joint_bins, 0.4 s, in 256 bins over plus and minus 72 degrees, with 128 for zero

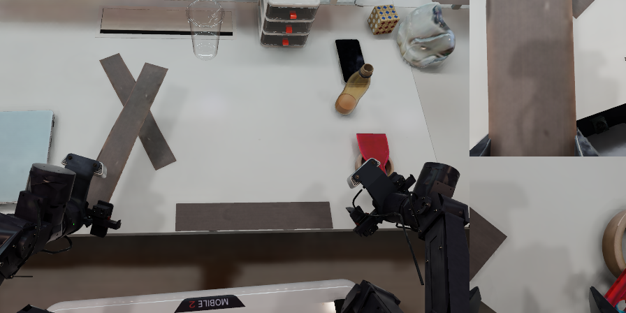R joints -30 64 37 -44 -25 -63, 231 -350 73, 45 22 -87, 59 -80 10, 71. L joints -21 54 44 -48 0 -1, 233 216 132, 45 -17 -87, -35 -94 0, 57. Camera -3 10 859, 41 -10 -91, -8 -99 7

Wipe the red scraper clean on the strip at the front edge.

111 124 120 149 124 159 192 128 128 128 128 128 128 129
